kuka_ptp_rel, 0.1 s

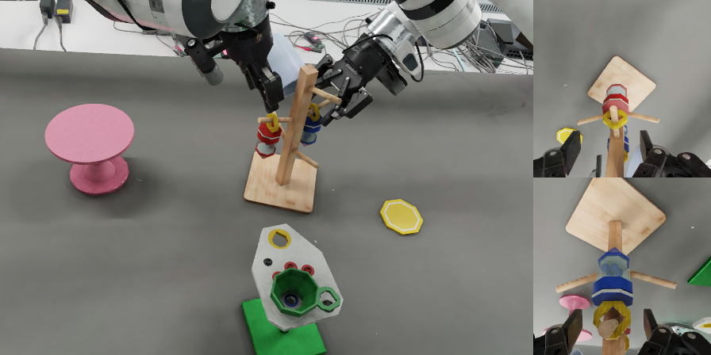R joints 57 35 -37 -94 67 106 64, 529 -67 223, -27 62 -74, -92 -39 1, 64. L joints -31 9 -10 -112 -12 138 -146, 480 56 299, 12 -32 -94, 92 38 -1, 62. Camera -116 197 787, 63 -19 -75, -13 -98 14

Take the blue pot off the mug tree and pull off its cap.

R: PTP_REL {A1 0.05, A2 -0.05, A3 -0.04, A4 -0.01, A5 -0.12, A6 0.02, A7 0.07}
R: GRIP(24.2)
L: GRIP(62.9)
